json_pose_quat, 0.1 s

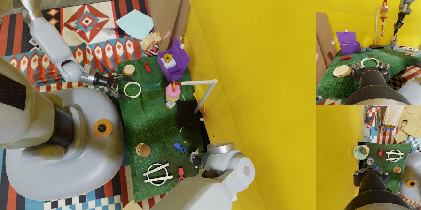R 592 -226 131, 5 18 -98, -100 -4 -6, 0. L 369 166 9, 89 -34 -31, -36 -93 0, 88. Camera 422 -247 848, 7 34 -94, 98 -19 0
{"right": {"position": [0.592, -0.226, 0.131], "rotation": [0.083, -0.718, 0.689, 0.042], "gripper": 0.000}, "left": {"position": [0.369, 0.166, 0.009], "rotation": [0.108, 0.795, -0.149, 0.578], "gripper": 0.088}}

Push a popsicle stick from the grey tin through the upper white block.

{"right": {"position": [0.592, -0.226, 0.135], "gripper": 0.017}, "left": {"rotation": [0.108, 0.795, -0.150, 0.577], "gripper": 0.079}}
